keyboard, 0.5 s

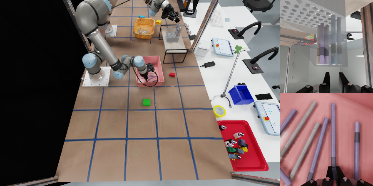R 60 961 689, 23 96 12, 46 0 -89, 7. L 357 665 1162, 58 34 -74, 79 0 61, 17. Camera 979, -1 87 49, 100 1 0

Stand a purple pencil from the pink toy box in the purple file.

R> d6 r88 w10 i1 e2 x7 L> a40 r16 w38 i1
